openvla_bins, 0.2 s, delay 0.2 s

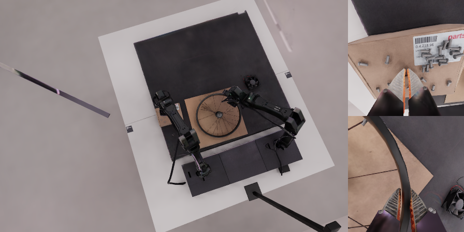R 390 -131 1243, -13 -20 97, 51 -85 -10, 14. L -41 -22 1227, 2 20 98, 99 -10 0, 4. Camera 1303, 0 -19 -98

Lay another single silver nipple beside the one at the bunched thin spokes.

128 128 128 128 128 128 27 145 114 129 131 134 111 0
